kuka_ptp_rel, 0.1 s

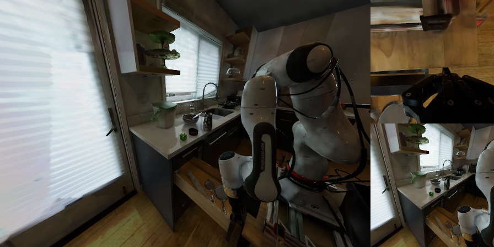R joints 23 27 25 -157 19 168 30, 155 259 -199, -36 1 -93, 4 100 -1, 0. Camera 159 659 413, 63 -69 -36, -74 -68 1

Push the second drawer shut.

PTP_REL {A1 0.00, A2 -0.04, A3 0.04, A4 0.00, A5 0.06, A6 -0.10, A7 0.04}
